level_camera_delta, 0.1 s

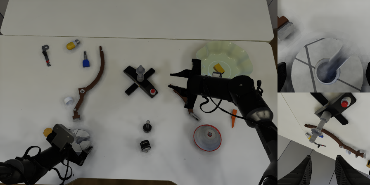R 112 677 315, -65 63 43, -15 45 -88, 27. L -214 843 159, 37 78 51, 81 -1 -58, 98. Camera 863, 0 93 38, 100 0 0

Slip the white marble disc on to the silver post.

R500500500500500500501 L500500500500500500496
